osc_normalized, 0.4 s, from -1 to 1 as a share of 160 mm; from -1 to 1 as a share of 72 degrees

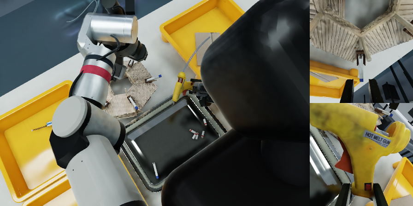R 302 -156 85, 74 40 -54, 66 -60 46, 29. L 496 -36 161, 17 -28 -95, 86 51 0, 19. Camera 89 156 891, 28 -19 -94, -57 -82 0

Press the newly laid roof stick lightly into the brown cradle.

[0.000, 0.000, 0.000, 0.000, 0.000, 0.000, 1.00, 0.009, 0.144, -0.049, 0.033, 0.020, -0.001, 0.37]
